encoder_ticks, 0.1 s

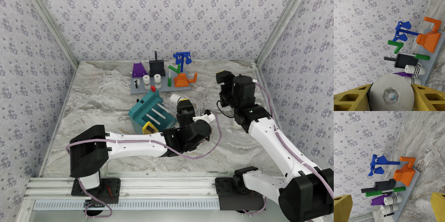R joints 14 65 47 -8 5 78, 371 -230 244, 89 13 -44, -39 -30 -87, 80. L joints -75 105 70 10 -70 52, 278 -76 239, 99 -3 -14, -15 -26 -95, 36. Camera -112 -3 855, 50 1 -86, 0 -100 -1
2204,2788,2585,1955,2101,2939,80,1194,3243,2847,2163,1254,2636,36

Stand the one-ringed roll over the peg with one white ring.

2204,2788,2585,1955,2101,2939,80,1265,3169,2910,2007,1362,2532,0
